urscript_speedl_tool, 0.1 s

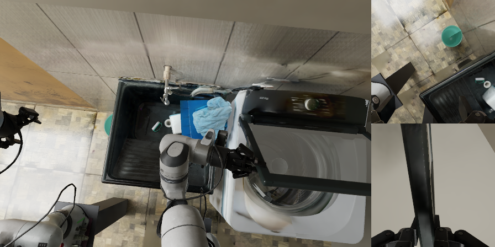R 252 777 23, 94 -22 -26, 6 -65 76, 22. L -551 803 148, 1 100 0, 62 -1 79, 88. Camera 1749, 0 98 22, 100 0 0

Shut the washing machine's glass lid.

speedl(in_tool([0.001, -0.113, 0.000, 0.07, -0.01, 0.27]), a=5) # right
rq_move(255) # right
speedl(in_tool([0.000, 0.000, 0.000, 0.00, 0.00, 0.00]), a=5) # left
rq_move(1) # left
